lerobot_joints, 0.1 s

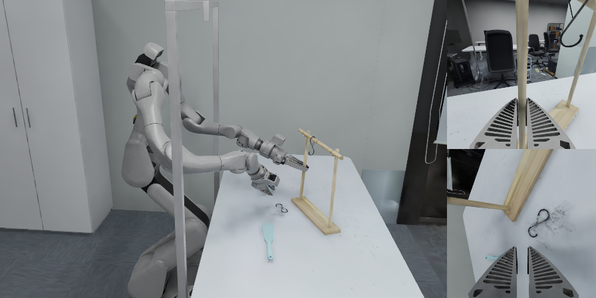R joints -50 -42 -39 -92 132 -29 -39, 404 -26 93, 36 59 -72, -38 -61 -70, 21. L joints 58 22 33 -96 -30 23 15, 566 33 194, 89 -31 -34, -32 -95 1, 16. Base. Camera 301 -1808 955, -7 94 -34, 100 7 0
{"right_j1.pos": -50.0, "right_j2.pos": -41.7, "right_j3.pos": -38.8, "right_j4.pos": -92.0, "right_j5.pos": 131.6, "right_j6.pos": -28.8, "right_j7.pos": -39.2, "right_grip.pos": 18, "left_j1.pos": 57.8, "left_j2.pos": 21.9, "left_j3.pos": 32.7, "left_j4.pos": -95.8, "left_j5.pos": -30.4, "left_j6.pos": 23.1, "left_j7.pos": 14.9, "left_grip.pos": 13, "forward.pos": 0.0, "left.pos": 0.0, "turn_left.pos": 0.0}

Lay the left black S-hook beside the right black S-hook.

{"right_j1.pos": -50.5, "right_j2.pos": -41.4, "right_j3.pos": -37.6, "right_j4.pos": -92.1, "right_j5.pos": 131.5, "right_j6.pos": -29.0, "right_j7.pos": -39.8, "right_grip.pos": 18, "left_j1.pos": 57.8, "left_j2.pos": 21.9, "left_j3.pos": 32.7, "left_j4.pos": -95.8, "left_j5.pos": -30.4, "left_j6.pos": 23.1, "left_j7.pos": 14.9, "left_grip.pos": 0, "forward.pos": -0.2, "left.pos": -0.1, "turn_left.pos": 0.0}
